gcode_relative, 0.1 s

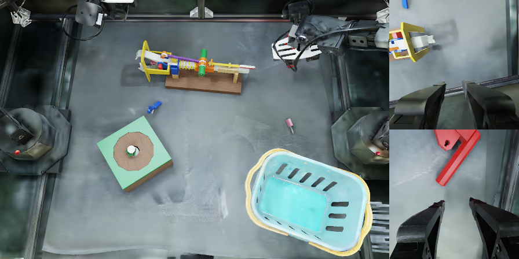R 233 -286 73, 24 -24 -94, 5 -96 26, 31. L 300 219 175, 0 -1 -100, 24 97 -1, 24. Camera -248 -5 862, 32 2 -95, 2 -100 -2

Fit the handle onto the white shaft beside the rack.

T1 G91 G1 X2.2 Y-1.6 Z-1.4 A-0.6 B-2.6 C-3.2 S31.5
T2 G91 G1 X0.0 Y0.0 Z0.0 A0.0 B0.0 C0.0 S22.3
